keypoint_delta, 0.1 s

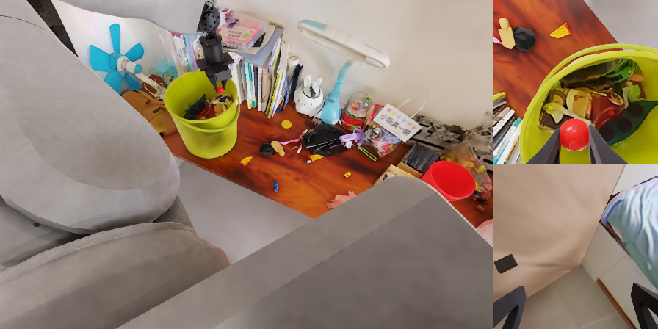R 635 970 -81, 74 60 32, 48 -13 -87, 89. L -95 549 617, 7 98 -17, -93 0 -36, 23. Base. Head 63 59. Camera 857, -1 86 51, 100 1 0

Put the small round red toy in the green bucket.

R500500500500500500500500500 L481504510505499497494499491 B500500500
